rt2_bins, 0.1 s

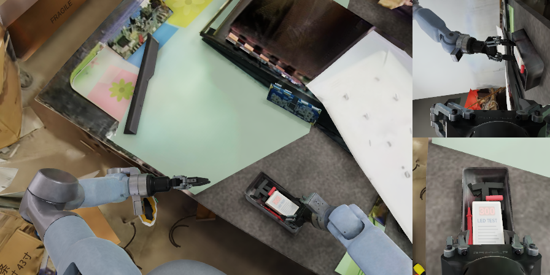R 449 -8 336, 4 46 -89, 100 -10 0, 61. L 365 237 438, 60 -80 8, 19 4 -98, 103. Camera 100 73 1669, 29 19 -94, 56 -83 0

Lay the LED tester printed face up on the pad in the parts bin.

0 127 119 141 129 128 129 108 128 128 128 128 128 128 0
